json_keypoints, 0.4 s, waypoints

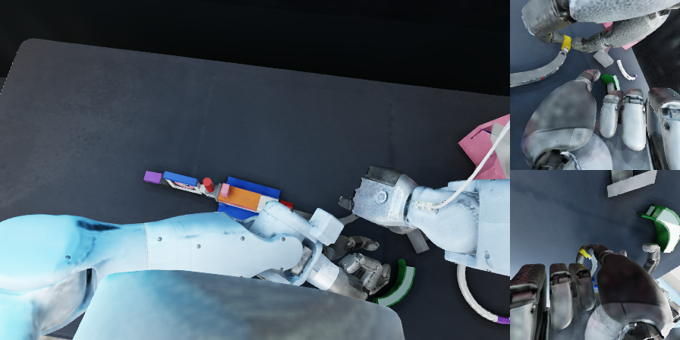R 389 -207 47, 23 -9 -97, -62 -78 -7, 9, tips -48 -85 193, -45 -99 193, -27 -76 98, -7 -80 92, 11 -87 83. L 300 -230 54, 46 -85 -27, -88 -46 -5, 28, tips -48 78 197, -47 114 197, -22 76 100, -3 78 94, 16 85 83. Camera 201 -15 773, 33 2 -94, 5 -100 0
{"right": {"points": [361.4, -195.7, 163.2, 397.5, -195.7, 47.9, 379.6, -218.1, 45.9], "thumb": [-48.1, -85.0, 192.6], "index": [-45.5, -99.1, 193.4], "middle": [-27.3, -75.6, 98.1], "ring": [-7.1, -79.8, 92.3], "little": [10.6, -87.4, 83.4]}, "left": {"points": [245.4, -128.4, 86.9, 279.1, -241.1, 53.1, 321.7, -218.9, 55.6], "thumb": [-47.6, 77.9, 196.5], "index": [-46.8, 114.3, 196.6], "middle": [-22.1, 75.8, 99.6], "ring": [-2.7, 77.8, 94.5], "little": [15.8, 84.7, 83.4]}}

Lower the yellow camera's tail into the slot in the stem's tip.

{"right": {"points": [362.5, -194.8, 161.1, 395.5, -199.4, 45.4, 382.9, -214.9, 44.2], "thumb": [-48.1, -84.9, 192.6], "index": [-45.5, -99.2, 193.4]}, "left": {"points": [245.5, -128.4, 87.0, 279.1, -241.3, 53.4, 322.2, -218.6, 55.9], "thumb": [-46.9, 79.3, 196.0], "index": [-46.1, 112.6, 195.9]}}
